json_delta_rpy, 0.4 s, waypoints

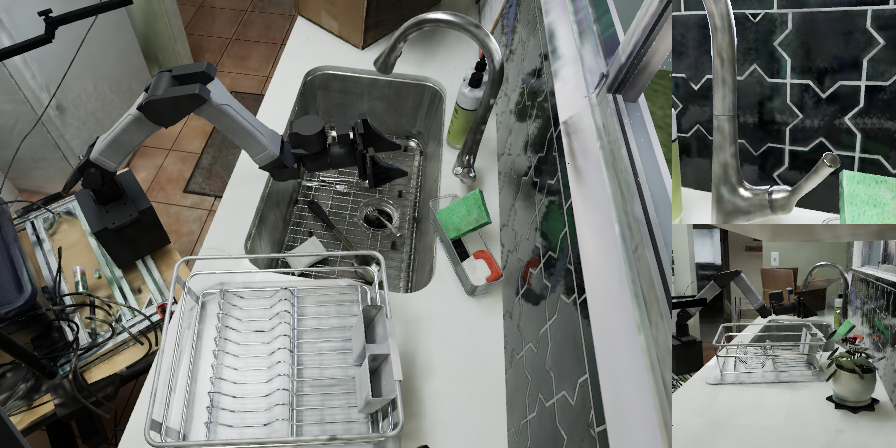R 542 -375 375, 86 -49 13, -50 -87 1, 74. Camera 36 -862 1093, 34 48 -81, 82 -57 0

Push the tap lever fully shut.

{"arm": {"position": {"x": 20.0, "y": -62.1, "z": -10.1}, "rotation": {"roll": -0.5, "pitch": -2.1, "yaw": -0.8}}}
